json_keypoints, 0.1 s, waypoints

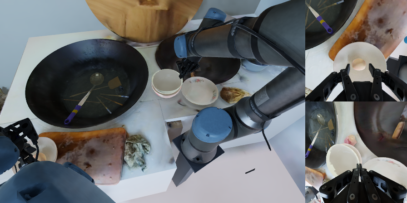R 313 -436 106, 7 30 -95, -25 -92 -31, 4. L 273 280 81, 1 -7 -100, -99 -17 0, 65. Camera -122 -1 716, 50 -30 -81, -52 -86 0
{"right": {"points": [303.9, -472.0, 219.9, 315.7, -424.7, 109.7, 309.7, -446.3, 102.3]}, "left": {"points": [272.4, 288.6, 200.3, 231.3, 273.1, 80.8, 315.3, 287.5, 80.4]}}

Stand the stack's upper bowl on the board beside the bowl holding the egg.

{"right": {"points": [299.1, -452.1, 273.3, 312.1, -407.0, 162.4, 307.0, -425.4, 156.1]}, "left": {"points": [275.5, 296.5, 259.8, 234.9, 281.5, 140.2, 318.4, 295.8, 140.0]}}
